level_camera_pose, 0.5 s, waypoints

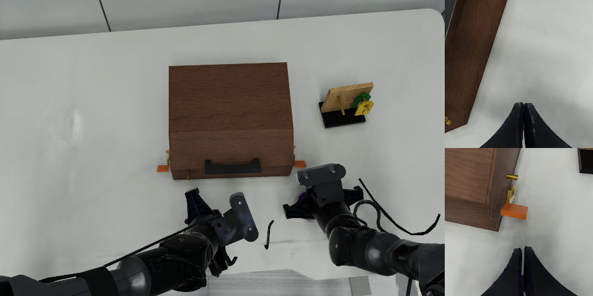R 172 896 277, -13 73 67, 97 -4 24, 0. L -11 862 203, 17 86 48, 37 39 -84, 0. Camera 946, 0 93 37, 100 0 0
R543724319487573567597496524000 L497715301517586548537539416000

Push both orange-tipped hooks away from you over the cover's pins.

R540725321485567573598500521000 L487720307537585536571498430000
